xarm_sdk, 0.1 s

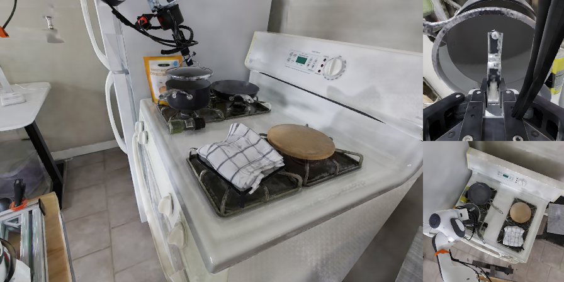R 607 288 199, 36 -17 -92, 41 91 -1, 16. Camera 225 -367 343, 51 68 -52, 81 -58 4
arm.set_servo_cartesian([606.6, 287.8, 199.0, -179.5, 23.3, 155.9])
arm.set_gripper_position(159)

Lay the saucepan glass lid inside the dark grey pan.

arm.set_servo_cartesian([604.8, 291.9, 204.3, -179.9, 22.4, 156.6])
arm.set_gripper_position(2)
